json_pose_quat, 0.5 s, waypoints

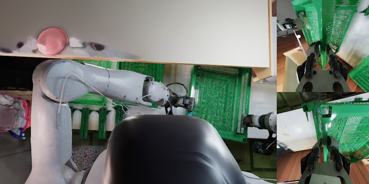R 209 -439 270, 1 11 -99, 14 98 11, 15. L 271 -197 276, -11 -80 -58, 8 58 -81, 18. Camera 181 28 1072, 17 1 -99, 5 -100 0
{"right": {"position": [0.209, -0.439, 0.270], "rotation": [0.002, 0.068, 0.996, 0.054], "gripper": 0.015}, "left": {"position": [0.271, -0.197, 0.276], "rotation": [0.030, -0.060, -0.888, 0.455], "gripper": 0.018}}

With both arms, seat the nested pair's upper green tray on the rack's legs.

{"right": {"position": [0.208, -0.446, 0.269], "rotation": [0.003, 0.068, 0.996, 0.052], "gripper": 0.000}, "left": {"position": [0.269, -0.204, 0.275], "rotation": [0.031, -0.061, -0.888, 0.454], "gripper": 0.000}}
